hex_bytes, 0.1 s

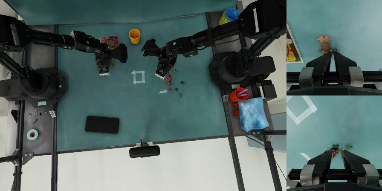R 101 818 316, 0 100 1, 48 0 88, 19. L -198 847 346, -1 100 -1, 8 0 -100, 3. Camera 861, -1 98 21, 100 1 0

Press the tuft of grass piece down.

800800800800800800C4C8197F57C6810837800F2C
